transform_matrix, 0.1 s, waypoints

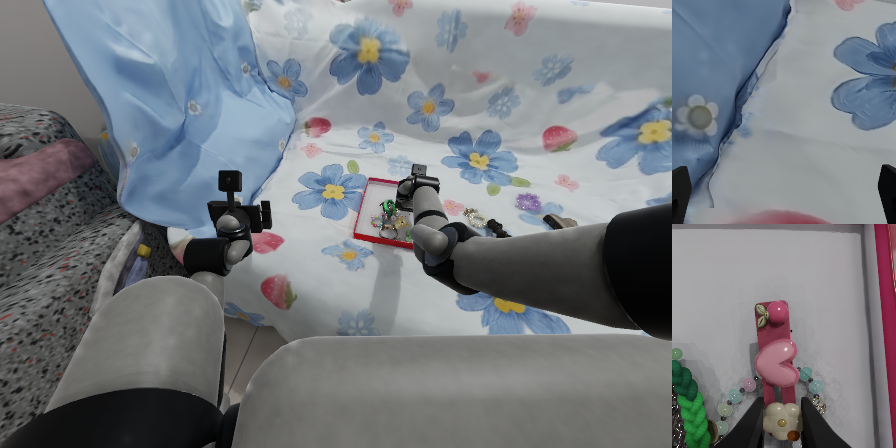R 693 -193 44, 62 -15 -77, -25 -97 -1, 17. L 540 272 181, 93 1 -37, 1 -100 0, 89. Base. Camera 60 62 617, 69 -1 -72, -1 -100 1
right matrix: 0.743 -0.248 0.621 0.693 -0.198 -0.969 -0.149 -0.193 0.639 -0.012 -0.769 0.044; gripper: 0.017
left matrix: 0.372 0.005 0.928 0.540 -0.003 -1.000 0.007 0.272 0.928 -0.005 -0.372 0.181; gripper: 0.089
base: 0.000 0.000 0.000

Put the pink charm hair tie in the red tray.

right matrix: 0.743 -0.244 0.623 0.694 -0.198 -0.970 -0.144 -0.190 0.639 -0.016 -0.769 0.039; gripper: 0.000
left matrix: 0.371 0.004 0.929 0.540 -0.004 -1.000 0.006 0.272 0.929 -0.006 -0.371 0.181
